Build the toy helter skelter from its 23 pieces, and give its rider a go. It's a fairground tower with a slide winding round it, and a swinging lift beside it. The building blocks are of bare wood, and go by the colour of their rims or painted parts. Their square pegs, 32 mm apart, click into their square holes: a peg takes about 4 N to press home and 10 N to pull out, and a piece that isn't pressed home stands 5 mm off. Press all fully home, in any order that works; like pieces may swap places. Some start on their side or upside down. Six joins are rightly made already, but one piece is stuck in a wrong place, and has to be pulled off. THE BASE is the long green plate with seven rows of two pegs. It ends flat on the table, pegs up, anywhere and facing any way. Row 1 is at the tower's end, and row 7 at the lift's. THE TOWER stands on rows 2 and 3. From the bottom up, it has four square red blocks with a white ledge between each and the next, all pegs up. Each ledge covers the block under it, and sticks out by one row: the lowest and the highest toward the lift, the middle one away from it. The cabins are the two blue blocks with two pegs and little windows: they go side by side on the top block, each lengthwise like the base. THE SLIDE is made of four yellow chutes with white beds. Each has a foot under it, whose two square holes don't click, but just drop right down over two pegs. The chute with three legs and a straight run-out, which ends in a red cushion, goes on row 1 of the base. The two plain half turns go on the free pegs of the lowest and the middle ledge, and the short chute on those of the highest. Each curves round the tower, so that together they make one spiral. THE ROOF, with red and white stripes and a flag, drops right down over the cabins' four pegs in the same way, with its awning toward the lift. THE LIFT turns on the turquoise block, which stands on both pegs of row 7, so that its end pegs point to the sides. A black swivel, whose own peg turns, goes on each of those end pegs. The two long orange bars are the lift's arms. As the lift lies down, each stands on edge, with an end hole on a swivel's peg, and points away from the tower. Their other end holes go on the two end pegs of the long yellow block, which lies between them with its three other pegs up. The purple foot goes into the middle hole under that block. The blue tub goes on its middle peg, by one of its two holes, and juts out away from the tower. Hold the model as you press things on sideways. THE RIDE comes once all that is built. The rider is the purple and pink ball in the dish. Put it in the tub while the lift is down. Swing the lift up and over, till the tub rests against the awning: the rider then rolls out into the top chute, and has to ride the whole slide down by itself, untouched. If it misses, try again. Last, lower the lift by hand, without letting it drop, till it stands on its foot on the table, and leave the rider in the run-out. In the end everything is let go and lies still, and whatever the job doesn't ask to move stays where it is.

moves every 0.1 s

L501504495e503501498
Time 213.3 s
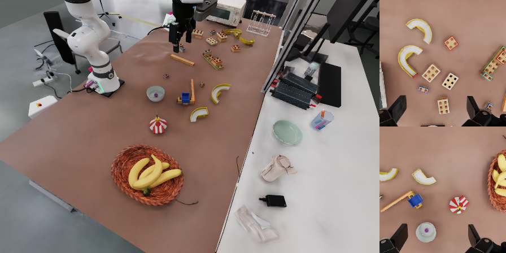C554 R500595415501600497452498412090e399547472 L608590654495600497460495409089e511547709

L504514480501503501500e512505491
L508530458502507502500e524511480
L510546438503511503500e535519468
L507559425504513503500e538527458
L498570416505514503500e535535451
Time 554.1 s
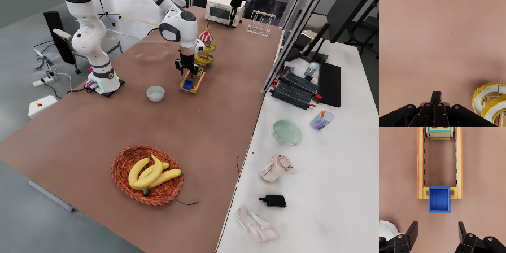C554 R508669470506599516595500468063e402547481 L588645599500600500467500406000e509554687

R499498500
hold
hold
hold
hold
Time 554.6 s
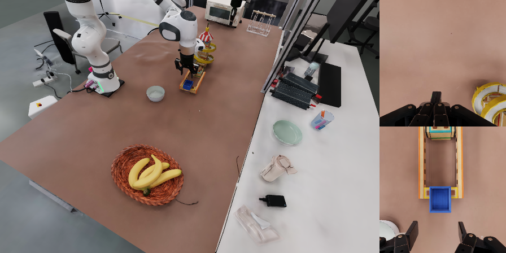C554 R508669470505599516595500468063e402547481 L588645599500600500467500406000e509554687

hold
hold
hold
hold
hold
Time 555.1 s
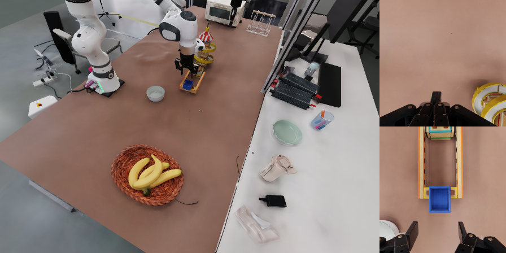C554 R508669470505599516595500468063e402547481 L588645599500600500467500406000e509554687

hold
hold
hold
hold
hold
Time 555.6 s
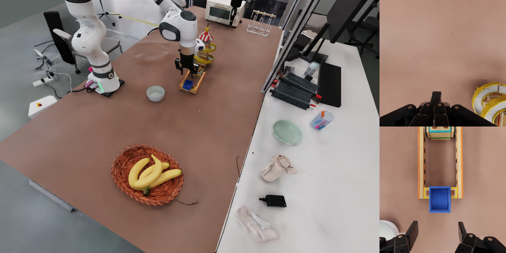C554 R508669470505599516595500468063e402547481 L588645599500600500467500406000e509554687

done
